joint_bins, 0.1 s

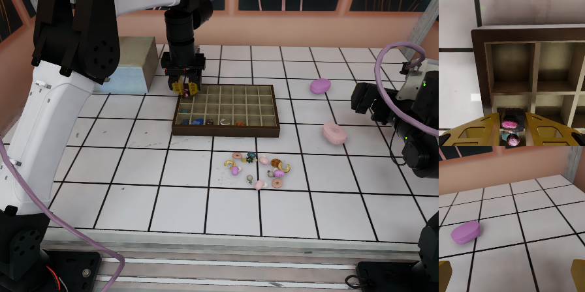R joints -5 90 12 65 2 7, 362 -337 101, 97 -11 -22, -13 -98 -11, 93. L joints -25 142 130 -78 0 -24, 438 108 50, 0 0 -100, 0 -100 0, 15. Camera -151 4 468, 69 3 -72, 3 -100 -1

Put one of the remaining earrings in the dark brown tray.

128 128 128 128 128 128 255 128 128 127 129 128 128 36
